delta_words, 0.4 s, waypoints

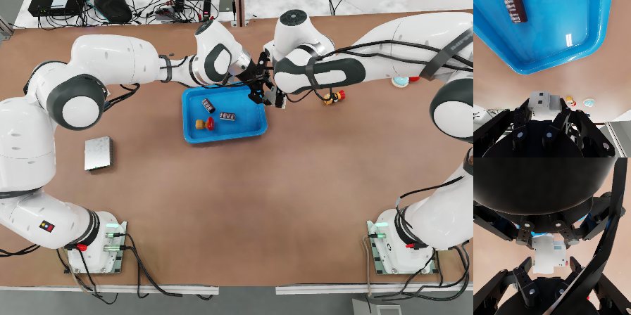R 115 889 609, 0 100 0, 24 0 97, 88. L 76 889 616, 58 80 -15, 25 0 97, 68. Camera 1029, -5 92 38, 100 6 0

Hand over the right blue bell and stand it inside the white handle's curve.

R right 59 up 28 near 10 L left 31 away 7 close 40
